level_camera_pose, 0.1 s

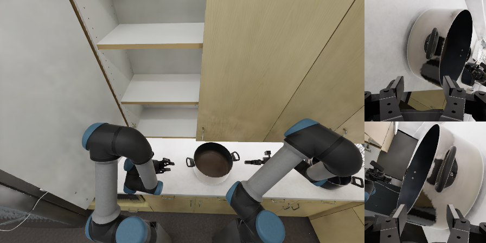R 451 1003 511, -95 26 15, 30 87 39, 50. L -105 942 456, 79 58 21, 51 -80 30, 50. Camera 1161, -2 73 68, 100 2 0
R613751378405526515530587539050 L474736364579558521551420530050

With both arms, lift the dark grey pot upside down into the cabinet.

R615752381404520518525592531050 L477739367580554525548416526050
